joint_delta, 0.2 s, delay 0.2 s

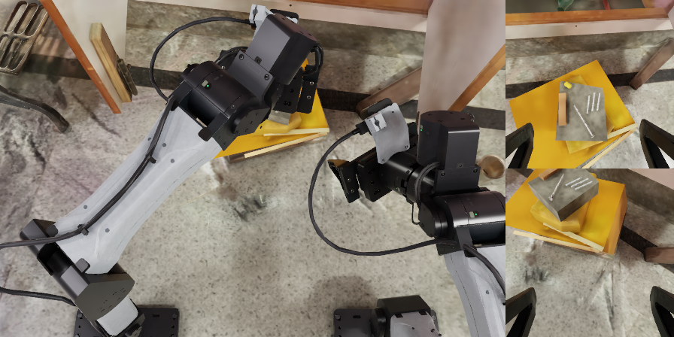R joints 6 56 60 -49 -19 -18, 269 -166 251, 62 40 -67, 53 -85 -1, 97. L joints -43 102 114 -60 -19 -24, 373 -25 316, 69 -19 -70, -23 -97 4, 98. Camera -5 2 872, 36 1 -93, 1 -100 -1

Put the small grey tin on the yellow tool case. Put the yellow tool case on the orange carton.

R500500500500500500501 L500524533420504495501
